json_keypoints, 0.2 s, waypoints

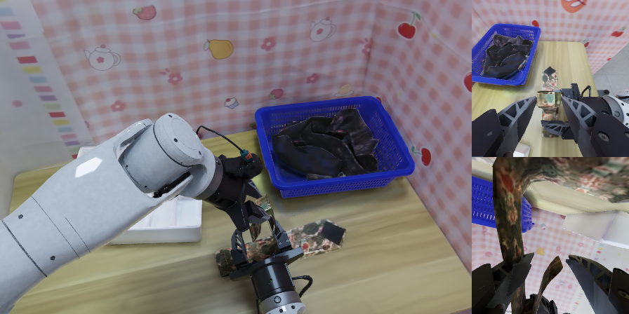R 447 -90 117, 100 0 0, 0 97 -23, 60. L 434 -97 209, -1 -62 -78, -100 1 0, 40. Camera 96 47 800, 61 -17 -78, -27 -96 0
{"right": {"points": [327.4, -89.0, 117.5, 447.2, -128.4, 126.3, 447.6, -50.8, 108.3]}, "left": {"points": [435.1, -22.4, 302.6, 403.9, -96.7, 208.7, 464.3, -97.2, 208.5]}}

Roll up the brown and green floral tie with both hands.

{"right": {"points": [327.5, -89.3, 117.5, 447.3, -128.9, 126.5, 447.6, -50.6, 108.3]}, "left": {"points": [435.2, -21.5, 293.6, 409.1, -95.8, 199.7, 459.0, -96.2, 199.4]}}
